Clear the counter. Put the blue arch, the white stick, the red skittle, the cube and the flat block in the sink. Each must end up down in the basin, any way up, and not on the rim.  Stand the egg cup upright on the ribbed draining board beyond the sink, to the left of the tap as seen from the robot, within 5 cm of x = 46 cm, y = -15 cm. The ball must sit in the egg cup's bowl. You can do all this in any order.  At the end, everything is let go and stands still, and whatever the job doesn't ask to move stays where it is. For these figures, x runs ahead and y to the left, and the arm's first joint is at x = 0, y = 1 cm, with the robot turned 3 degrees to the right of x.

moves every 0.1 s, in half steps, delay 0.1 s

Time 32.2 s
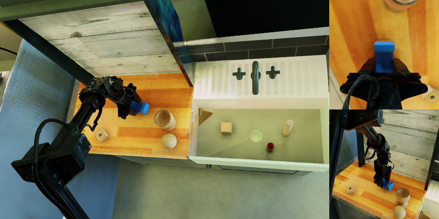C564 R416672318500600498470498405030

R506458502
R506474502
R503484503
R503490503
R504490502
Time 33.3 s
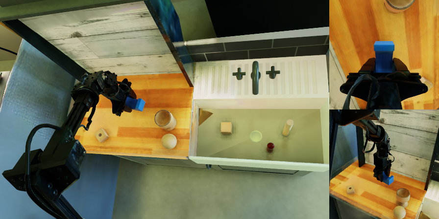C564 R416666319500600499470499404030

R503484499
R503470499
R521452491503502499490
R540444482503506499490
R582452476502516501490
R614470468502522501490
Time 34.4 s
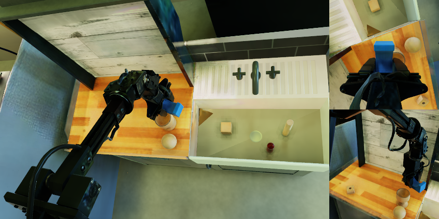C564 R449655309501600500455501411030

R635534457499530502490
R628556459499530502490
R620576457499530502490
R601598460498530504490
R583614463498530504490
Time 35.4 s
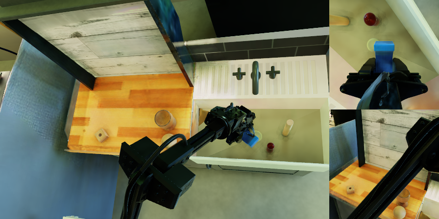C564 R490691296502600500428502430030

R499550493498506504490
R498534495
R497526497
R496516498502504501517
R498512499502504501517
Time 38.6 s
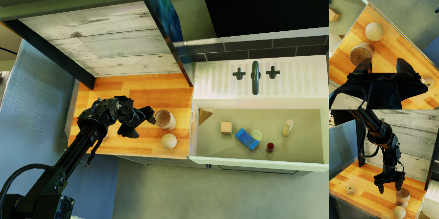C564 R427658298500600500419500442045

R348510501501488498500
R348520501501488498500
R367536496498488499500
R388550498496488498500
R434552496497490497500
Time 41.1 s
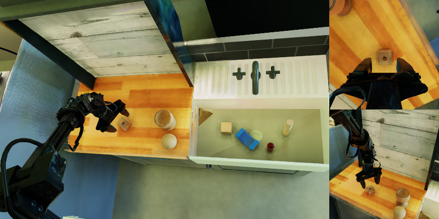C564 R407668307500600500434500425045

R500500504
hold
hold
hold
hold
hold
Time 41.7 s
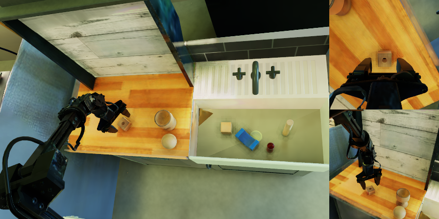C564 R407669307501600500435500424045

hold
R499514497502498501500
R499530493
R498536488
R499536487
R499528487
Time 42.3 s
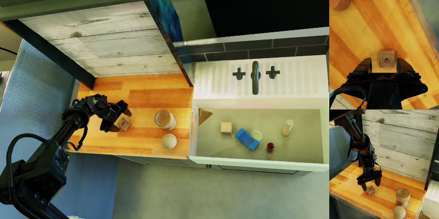C564 R407673308500600503436502423045

R500520489
R501512492498500499460
R501506492498500499460
R500502494498500499470
R499504491496500498473
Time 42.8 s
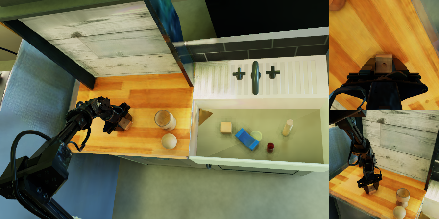C564 R407676308500600503436502423028

R499504491496500498473
R501504492498502499473
R501488492
R503474493
R502456501
R501440507
R502442512
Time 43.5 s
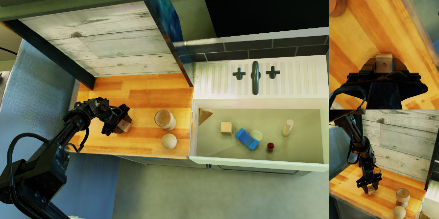C564 R407673306501600500436500423028

R502454512
R502470512
R500482511
R501488509
R501490509
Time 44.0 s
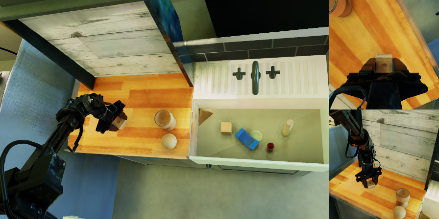C564 R407667306500600500436500423028

R501488507
R500490506
R500492504
R501496503
hold
hold
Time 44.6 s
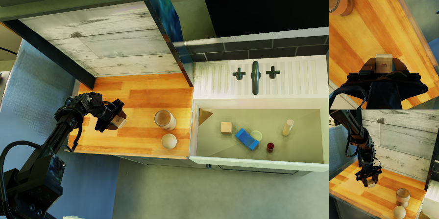C564 R407666307500600501436501423028

hold
R504484500
R507468499
R535456489500504500490
R567452481502510501490
R604458475502524501490
R629468468500534500490
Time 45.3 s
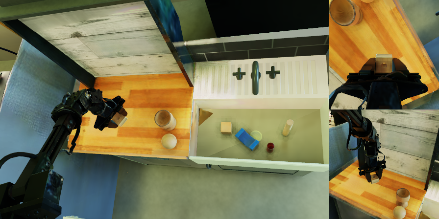C564 R414657305500600502433501426028

R640478466500538500490
R645486466500540500490
R647504466498542499490
R649520465498542499490
R640546466497540501490
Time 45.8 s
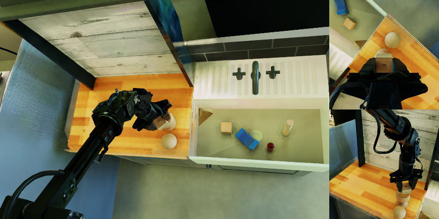C564 R446652299501600503415502447028

R632566469497542501490
R606602471495540502490
R582624476497538501490
R547640476494538504490
R522644479493538506490
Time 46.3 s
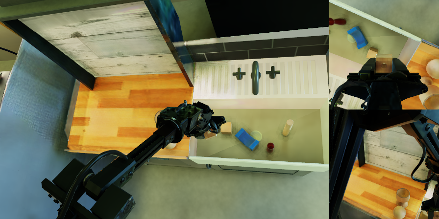C564 R471672294503600502403503474028

R504620484496524505490
R497600488497510503490
R497570492497506503490
R496552494497504503490
R496536494
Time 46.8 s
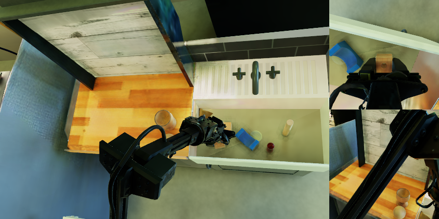C564 R473694293501600500401501487028

R498528495
R497518497499504502517
R497512497500504500517
R499506497500504500514
R499506497
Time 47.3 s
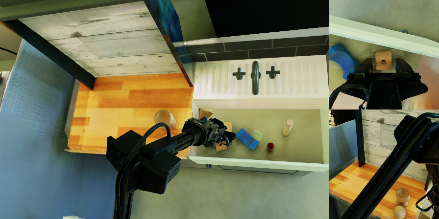C564 R473697293501600500401501488043

R497508497
R497508497
R499506497
R499504497
hold
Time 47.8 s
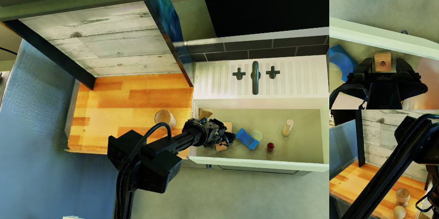C564 R473698292501600500401501489043

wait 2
R498484495
R496468490
R497438492500502500500
R501410498501504503500
R492384509502510505486
R479372515504516506486
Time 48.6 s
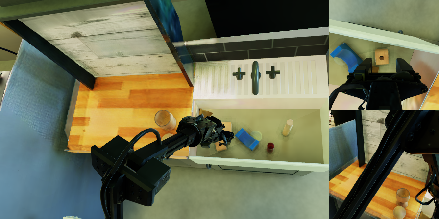C564 R472687291499600499400499492041

R455374529504516506492
R436382543503516508500
R411404551504508506500
R396420556505504504500
R399442549
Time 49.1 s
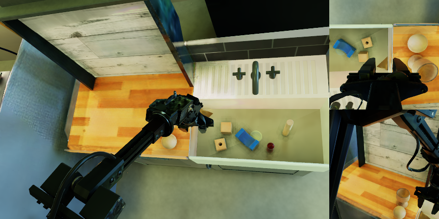C564 R460662297492600499401492512031

R410462542504492502500
R441500521502492501500
R470528505500494500500
R487524499
R493512495
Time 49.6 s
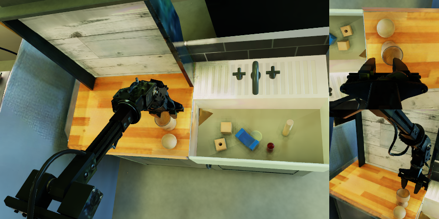C564 R446658305492600502401492510031

R496504494
R495502496
R496502494
R496502494
R495502496
hold
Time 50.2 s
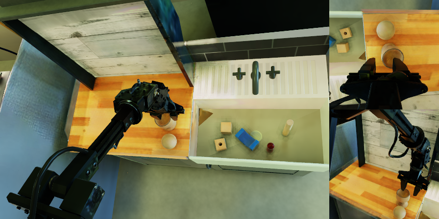C564 R446659305492600501401492510031

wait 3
R500512500
R500524500
R500530500
R499534497
R499526497
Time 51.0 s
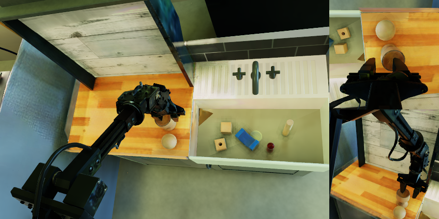C564 R446663305492600501401492511031

R499518497
R500510500500498500470
R500506500500498500470
R501504498500498500484
R501504498500498500491
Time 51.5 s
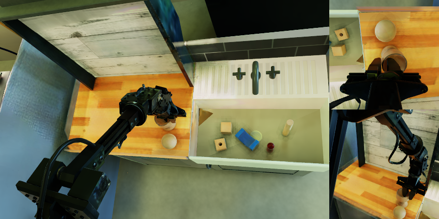C564 R445665305492600501401491512011

R500502500500498500491
R500502500500498500491
R502488501
R504472502
R508452501
R509440504
R510444507
R510454507
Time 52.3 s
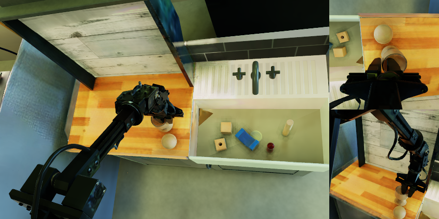C564 R445660303490599498401490511011

R508470506
R506480507
R507486505
R507488505
R505488504
R507486505
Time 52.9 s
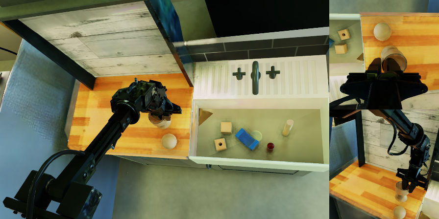C564 R445657304490599500401490510011

R506490502
R504494502
hold
hold
hold
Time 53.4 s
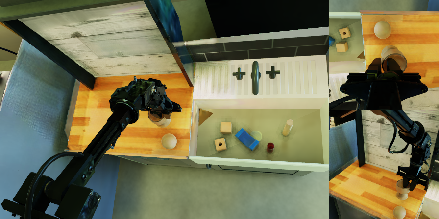C564 R445655305490599501401490510011

hold
R515504500500506500491
R530506502498512499491
R565504510500532500491
R591502517500548500491
R610506533497564501491
R621508549496572500491
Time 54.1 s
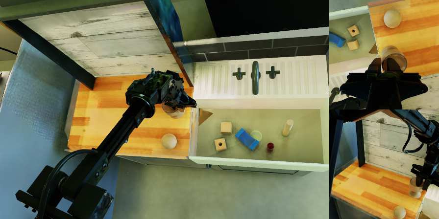C564 R458653309491599506406490534011

R607518569496570500491
R590528579495568502491
R559554562495542502491
R532574537495516502491
R511574511495506502491
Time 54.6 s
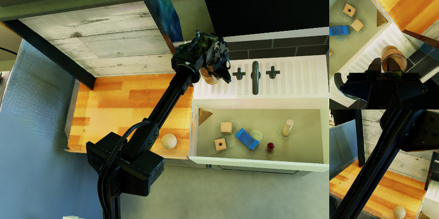C564 R479655327495599510435489575010

R500564500
R499544497
R498530495
R497522497497500501520
R499516497497500501520
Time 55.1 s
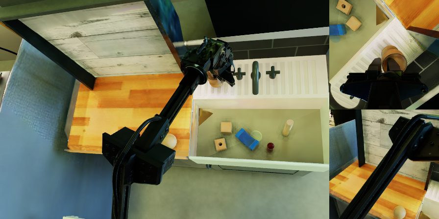C564 R480663328495599509436490576012

R499514497497500501515
R499516497
R498516495
R498514495
R499508497
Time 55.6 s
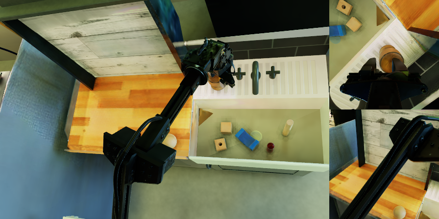C564 R480664328494600508436490577028

R500506500
R498506499
R500502500
hold
hold
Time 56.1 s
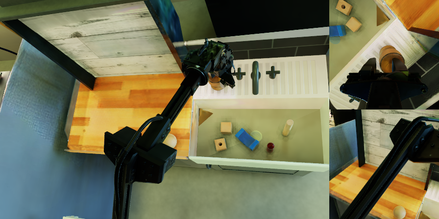C564 R480665328494600508436490577028

R500476500
R501452503
R491442492500496500500
R481434483503492497500
R456446449502470494524
R433468422500452494524
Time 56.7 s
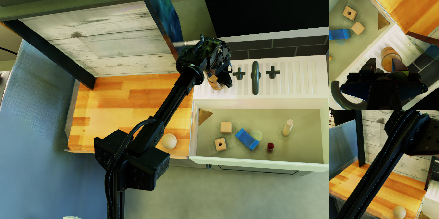C564 R478658323493600506433491574034

R418478411499448493513
R404482414501444492500
R395486421501442492500
R388490426501442492500
R399500442502446494500
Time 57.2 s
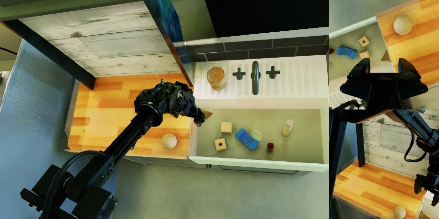C564 R457658300497600499407497538051

R407512452502452494500
R444524474502468496500
R470532489501482498500
R489520500501492498500
R495510496
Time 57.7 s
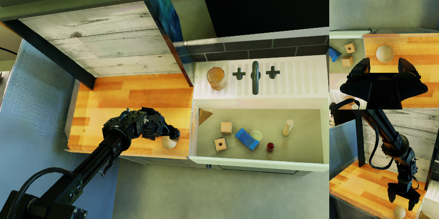C564 R443663292501600501401501512051

R496502498
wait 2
R496512500
R497524501
R496536498
R495544496
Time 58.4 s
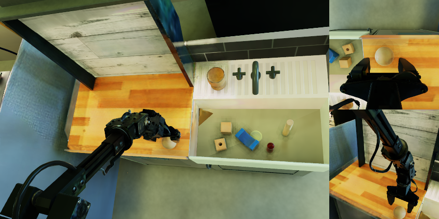C564 R443666292501600501401501510051

R496538494
R498530495
R497520497
R496514498
R498508499499502502460
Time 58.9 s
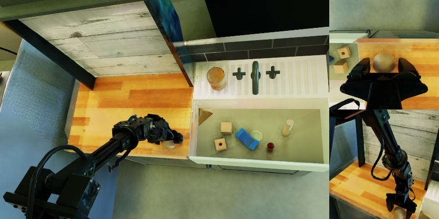C564 R442673291501600500400501510051

R498504499499500502460
R499500502500500500460
R500500500500500500460
R497500501501502503460
R500488500
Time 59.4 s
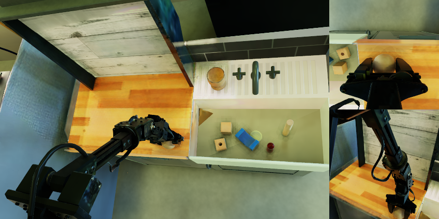C564 R442674291501600500400501509041

R502474496
R506456502
R508438508
R508446512
R505458513
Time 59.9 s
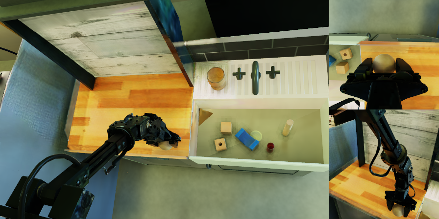C564 R442668289500600497400501508041

R504472510
R503484508
R504490506
R504490506
R504490506
R504492506
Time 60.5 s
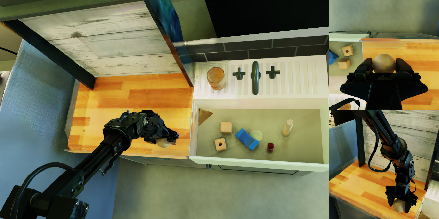C564 R442665290500600498400500508041

R502494505
R502496501
hold
hold
hold
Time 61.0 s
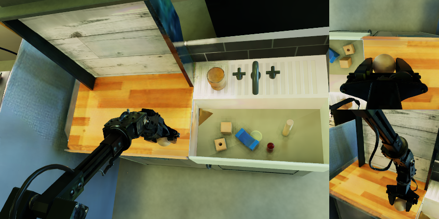C564 R443664291500600499400501508041

hold
R512498507500496500490
R525496513498494499490
R550488530499488497490
R566484543498480499490
R585482560500476500490
R597482569497472501490
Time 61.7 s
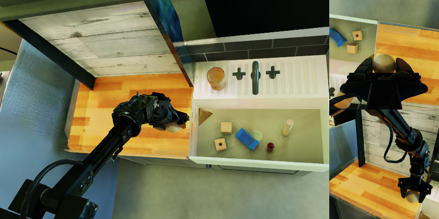C564 R452658300501600501400501493041

R596482582498472499490
R590490586496470500490
R574506592496470500490
R561520597496472498490
R539550567494482500490
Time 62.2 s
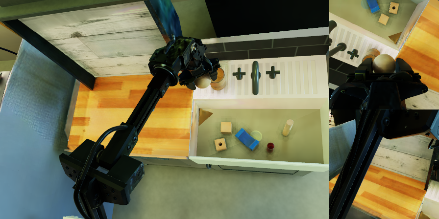C564 R473650324501600503407502464041

R521574537493494501490
R508574512493500501490
R501564498
R500544496
R499530497
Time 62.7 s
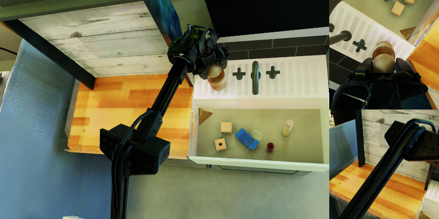C564 R476660332501600502409501459041

R500524496
R500518496
R499514497
R499514497
R500514496
